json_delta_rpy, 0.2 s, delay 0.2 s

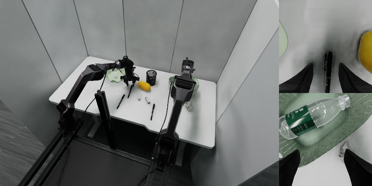R 462 -328 124, 18 -6 -98, -22 -98 2, 71. L 449 67 30, 7 -4 -100, 15 -99 4, 40. Camera -412 -293 945, 64 21 -74, 32 -95 0

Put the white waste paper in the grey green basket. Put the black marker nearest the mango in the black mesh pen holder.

{"right": {"position": {"x": -16.9, "y": -13.8, "z": -6.5}, "rotation": {"roll": -0.4, "pitch": 1.5, "yaw": 5.5}}, "left": {"position": {"x": -0.5, "y": 0.2, "z": 0.3}, "grip": 0.40}}
